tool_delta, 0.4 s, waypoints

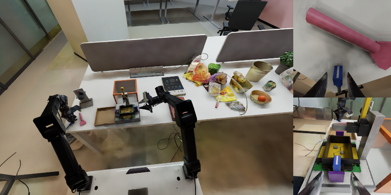R -71 717 524, -95 31 -11, -12 -1 99, 41. L -609 807 448, -8 99 -13, 86 1 -51, 32. Camera 831, -3 77 64, 100 3 0

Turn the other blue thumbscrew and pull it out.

R502501529499499500499 L501511458498506504503
